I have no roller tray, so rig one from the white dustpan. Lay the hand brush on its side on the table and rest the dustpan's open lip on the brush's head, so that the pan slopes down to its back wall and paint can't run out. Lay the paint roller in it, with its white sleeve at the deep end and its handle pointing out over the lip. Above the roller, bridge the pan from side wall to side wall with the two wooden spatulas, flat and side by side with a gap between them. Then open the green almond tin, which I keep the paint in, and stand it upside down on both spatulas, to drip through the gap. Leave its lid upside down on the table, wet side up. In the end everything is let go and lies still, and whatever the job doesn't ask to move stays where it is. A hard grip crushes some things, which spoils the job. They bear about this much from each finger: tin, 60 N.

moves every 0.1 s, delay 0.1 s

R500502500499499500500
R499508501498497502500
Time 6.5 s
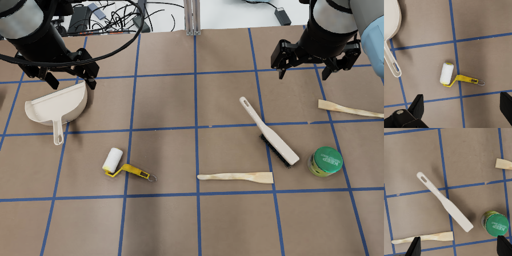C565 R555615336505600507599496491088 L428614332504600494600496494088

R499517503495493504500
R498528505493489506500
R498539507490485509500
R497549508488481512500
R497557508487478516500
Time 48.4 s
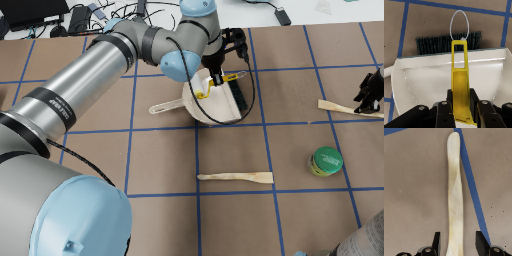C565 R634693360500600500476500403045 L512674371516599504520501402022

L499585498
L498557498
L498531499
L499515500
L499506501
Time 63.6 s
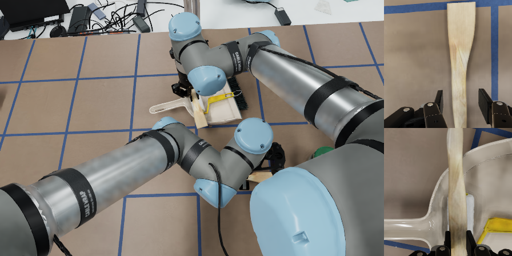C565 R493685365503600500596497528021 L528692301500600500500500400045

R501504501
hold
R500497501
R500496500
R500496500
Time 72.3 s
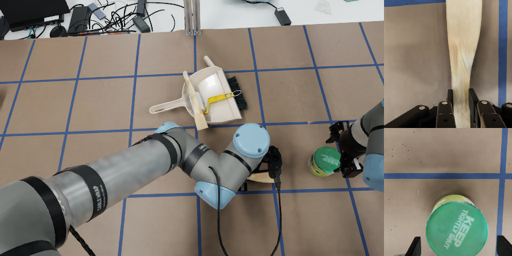C565 R597683311500600500504500400088 L528698301500600500500500400021

L501484500
L501489500
L500493500
L500496500
L500497500
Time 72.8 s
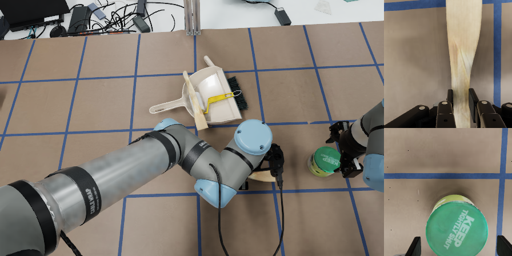C565 R597683311500600500504500400088 L528695301499600500500500400021

hold
hold
hold
hold
hold
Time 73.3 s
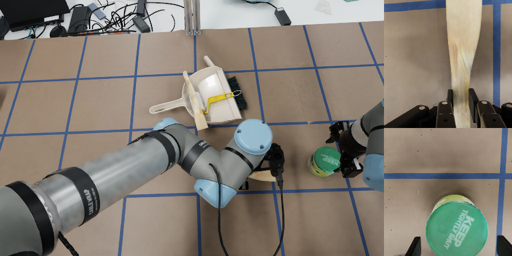C565 R597683311500600500504500400088 L528694301500600500500500400021

L500500501500499500490
L500499506500496500490
L500496513500491500490
L500492523500485500490
L499488534500478500490
L497484543500472500490
L495480551499466500490
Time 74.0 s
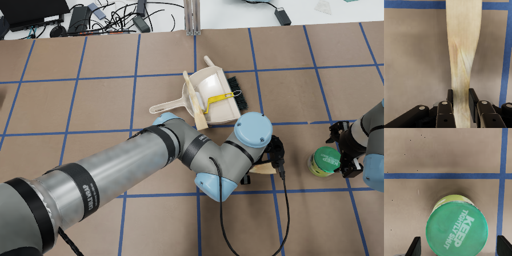C565 R597683311500600500504500400088 L528691307500600500514500401021

L493477558499461500490
L490474564499456500490
L488471569499453500490
L484468572499450500490
L481466575499448499490
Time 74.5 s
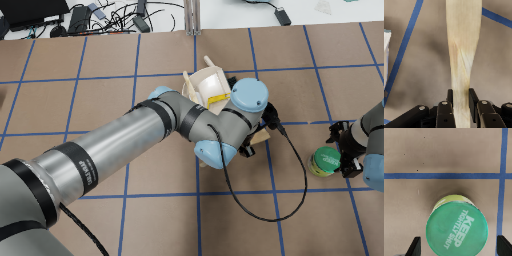C565 R597683311500600500504500400088 L525682328500600499559499419021

L478464575500447499490
L474463575500446499490
L472462573500446499490
L469462570499447499490
L468463567499448499490
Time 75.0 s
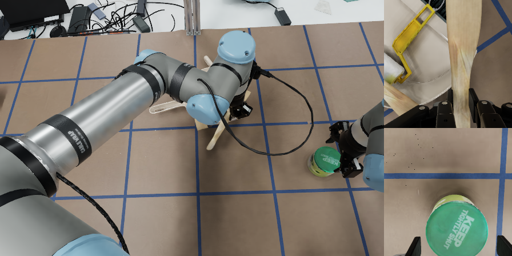C565 R597683311500600500504500400088 L518672347502600500591498458021

L467465562499451499490
L467467557499454499490
L468470551499458499490
L470473544500463500490
L474477537500468500490
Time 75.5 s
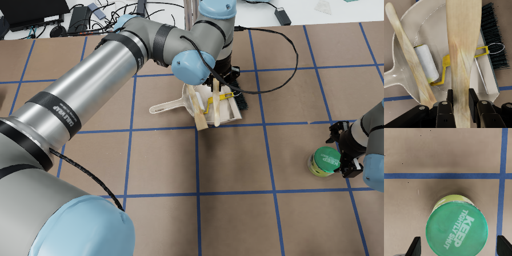C565 R597683311500600500504500400088 L508660366503600500600497508021

L478482529500475500490
L484487521500482500490
L489493514500488500490
L494497508500493500490
L496500505500496500490
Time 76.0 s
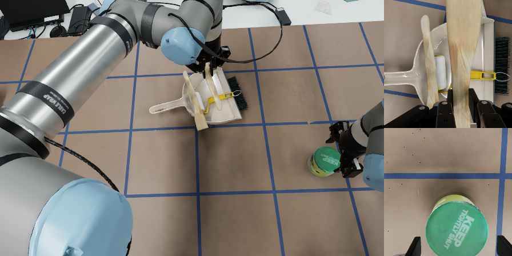C565 R597683311500600500504500400088 L504656372503600501596497526021

L498501503
L498502502
L499502501
hold
hold
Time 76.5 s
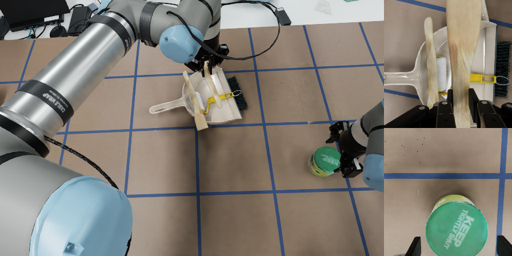C565 R597683311500600500504500400088 L503656372503600501596497528021

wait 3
L501516501
L502554502500501500490
L502590501
L501599499
L500580497
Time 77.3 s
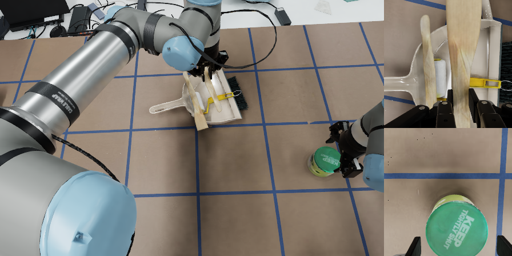C565 R597683311500600500504500400088 L504670373503600501596497528021

L499553497
L499530497
L499515498
L500507499
L500503499
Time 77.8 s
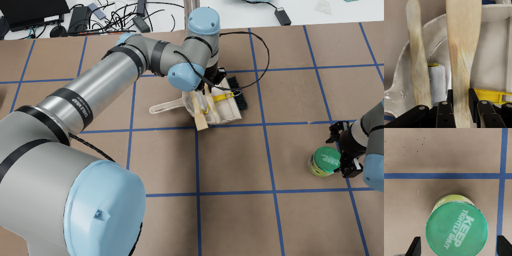C565 R597683311500600500504500400088 L503683372503600501596497527021

hold
hold
hold
hold
L500494500500501500540
L500488500500501500540
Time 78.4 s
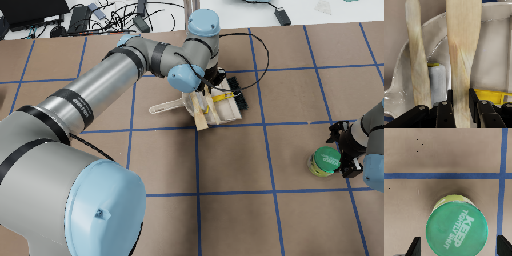C565 R597683311500600500504500400088 L503683372503600501596497527021

L500483500500501500540
L501478501500500500540
L501475501500500500540
L501475501500500500540
L501480501500500500529
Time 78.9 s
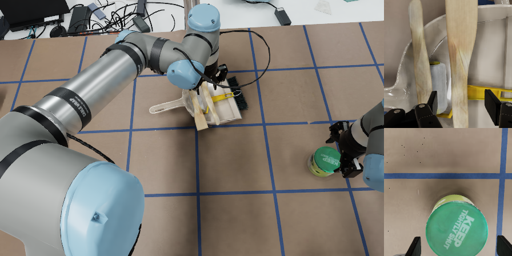C565 R597683311500600500504500400088 L503679372503600500596497527061

L501485501500500499527
L501490501500500499520
L501493501501500499507
L500495501
L500496501
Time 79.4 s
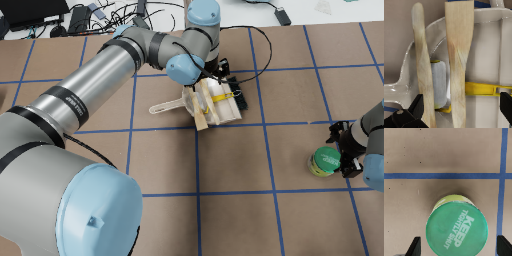C565 R597683311500600500504500400088 L503676372503600500596497527088

L500497500
hold
hold
hold
hold
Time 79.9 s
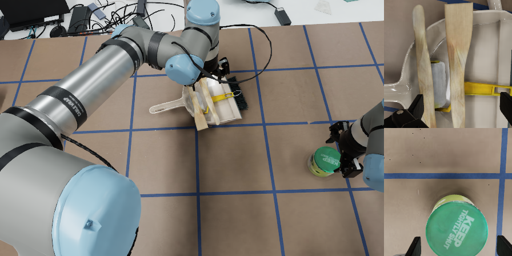C565 R597683311500600500504500400088 L503675372504600501596496527088

hold
L497500498498500500500
L487499490493501498500
L474497478486501494500
L460491464479501488500
L448483448472501481500
L441471435467499474500
L439455426464495466500
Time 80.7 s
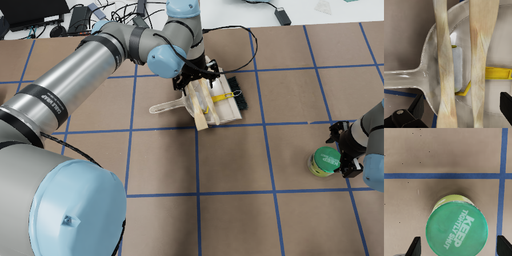C565 R597683311500600500504500400088 L493673363514597482596491527088

L442439423464491459500
L448423427466485454500
L454411437471479450500
L460403451476474450500
L464402467481469452500
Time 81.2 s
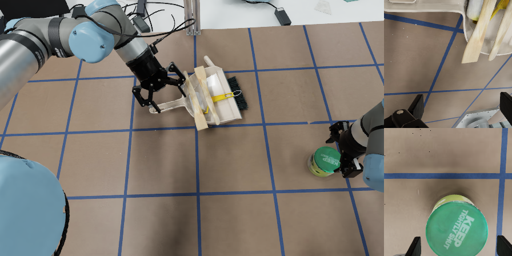C565 R597683311500600500504500400088 L476652340557569456580463546088

L466407483486467456500
L468417495490467462500
L471432503493471470500
L477450506496477479500
L484468505498485487500
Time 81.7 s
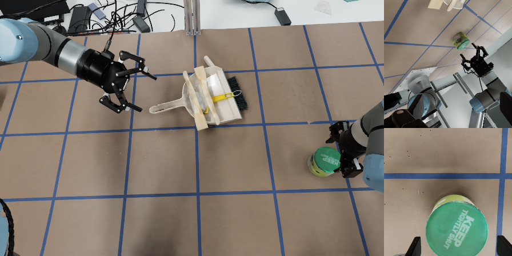C565 R597683311500600500504500400088 L467626336591532475539444573088

L491482504499491492500
L495491502499495496500
L498496501499498498500
L499498500
hold
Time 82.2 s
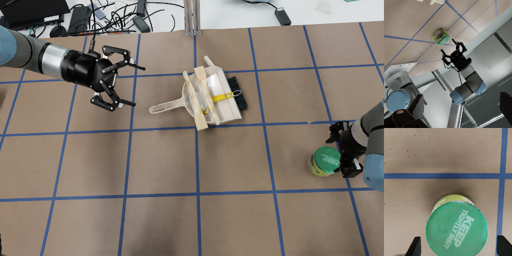C565 R597683311500600500504500400088 L465623337594527480532443575088

hold
hold
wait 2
R500503500
R500506500
R500508500
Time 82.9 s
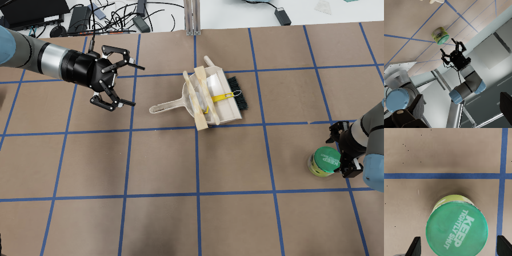C565 R597683311501600500504500400088 L465623337594527480532443575088

R499509499
R499509500
R499509500
R499508500
R499508499
